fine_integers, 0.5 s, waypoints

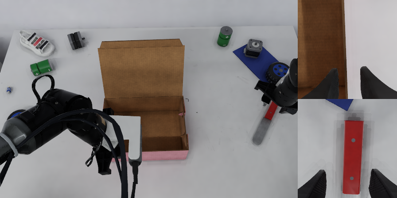R 357 -331 45, 17 -9 -98, -52 -85 -1, 39. L 209 87 103, 0 -28 -96, -100 -4 1, 20. Camera 5 1 706, 49 2 -87, 1 -100 -2
35676,-33115,4500,29731,-8392,2892,3910,20867,8694,10332,21019,-20242,2878,1986

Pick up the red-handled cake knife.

35477,-33317,2100,29630,-8571,2756,3942,20859,8694,10231,21054,-20271,2773,2036
